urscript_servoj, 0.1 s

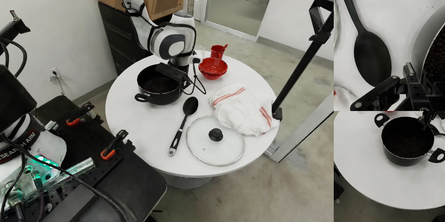R joints -3 49 -4 -111 5 158 -8, 573 -80 83, 0 -1 -100, 5 100 -1, 9. Camera 63 -427 652, 49 42 -76, 62 -79 -4
servoj([-0.0603, 0.8627, -0.0719, -1.9354, 0.0813, 2.7532, -0.1350])
rq_move(229)

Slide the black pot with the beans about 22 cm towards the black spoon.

servoj([-0.1414, 0.8575, -0.0576, -1.9311, 0.0750, 2.7442, -0.2235])
rq_move(232)
